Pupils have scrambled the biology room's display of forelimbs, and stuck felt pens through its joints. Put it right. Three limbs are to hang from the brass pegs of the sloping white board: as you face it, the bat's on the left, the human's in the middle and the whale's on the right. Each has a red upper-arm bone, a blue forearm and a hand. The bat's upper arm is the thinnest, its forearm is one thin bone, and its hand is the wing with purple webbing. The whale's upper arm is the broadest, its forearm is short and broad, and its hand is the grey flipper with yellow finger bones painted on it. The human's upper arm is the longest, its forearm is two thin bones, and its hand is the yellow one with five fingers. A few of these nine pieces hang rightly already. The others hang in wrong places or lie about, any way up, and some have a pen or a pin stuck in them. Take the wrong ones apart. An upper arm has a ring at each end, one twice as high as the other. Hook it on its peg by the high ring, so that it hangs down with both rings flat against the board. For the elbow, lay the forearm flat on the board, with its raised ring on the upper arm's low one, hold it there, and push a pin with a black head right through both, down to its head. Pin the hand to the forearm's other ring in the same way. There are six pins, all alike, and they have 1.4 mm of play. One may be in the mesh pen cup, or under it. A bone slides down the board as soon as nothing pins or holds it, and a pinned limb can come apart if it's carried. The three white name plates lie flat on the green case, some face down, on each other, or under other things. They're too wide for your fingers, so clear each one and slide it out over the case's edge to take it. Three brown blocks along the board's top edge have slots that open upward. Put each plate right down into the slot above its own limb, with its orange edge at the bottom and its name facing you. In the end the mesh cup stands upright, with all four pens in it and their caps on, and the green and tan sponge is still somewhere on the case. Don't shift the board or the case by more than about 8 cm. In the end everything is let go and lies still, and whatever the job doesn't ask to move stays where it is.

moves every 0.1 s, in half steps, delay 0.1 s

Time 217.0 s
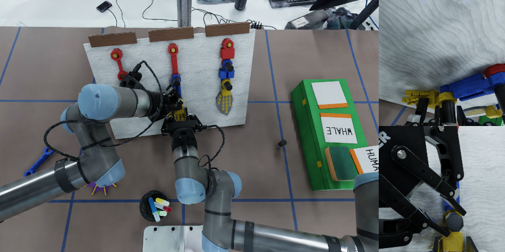C570 R493670330488538592599500513044 L491659330553577535558437552029

R514480425489488496500 L430456462505508506500
R522490422479474488500 L398474454510518513500
R528500420470462483500 L376494447512526519500
R536516421461444474500 L346514440516536525500
R543528421456428468500 L324528434517542530500
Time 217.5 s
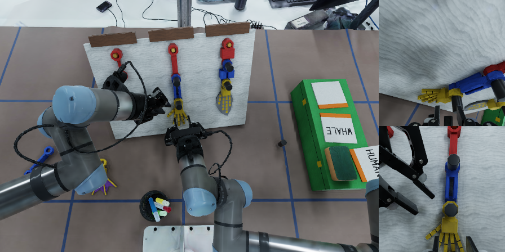C570 R496669320482546587598497522044 L480655324551579534564438546029

R549534421457412462500 L308538429519546533500
R553536421459402461500 L300542425519550536500
R555536419464392462500 L296544423517550537500
R556536418468386464500 L293544422517552537500
R556536418473382467500 L293544422516552538500
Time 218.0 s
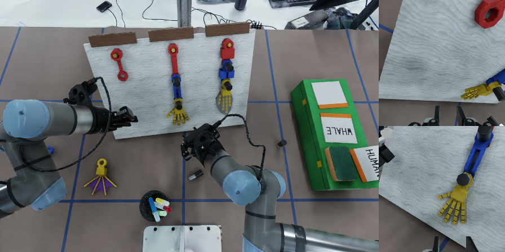C570 R503675309460569561577489563044 L451661314545584531582448523029

R559536419477380472500 L292544421513552538500
R559536419482378479500 L292544421511552539500
R559536419484376485500 L292544421509552538500
R562540419485376494500 L292544421507552540500
R563538421486376501500 L290544422504552539500
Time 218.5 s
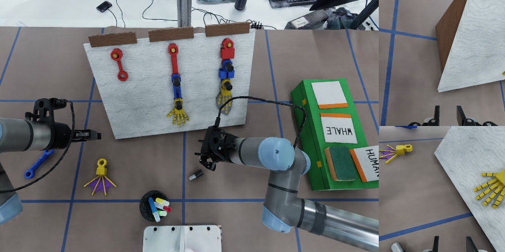C570 R511681297445581520523491597044 L420668302535590526594465496029

R560534426485384506500 L290544422503552540500
R554530432484394512500 L290544422500552540500
R544522445485412514500 L292544421499552538500
R537518455488428514500 L292544421496552538500
R524510472491452512500 L302542425495548534500
